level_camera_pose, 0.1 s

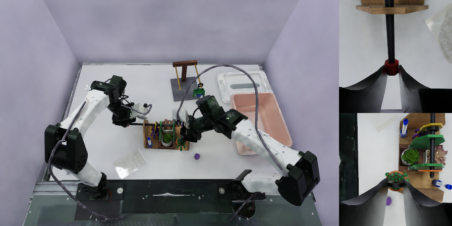R 51 771 358, -77 63 3, 3 -1 100, 26. L -196 822 444, 35 94 -2, -4 0 -100, 22. Camera 948, 0 86 52, 100 0 0
R513693340423563503503499600026 L451705361535594498496500400022

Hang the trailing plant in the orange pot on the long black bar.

R513696343422563504503498600000 L451705361535594498496500400000
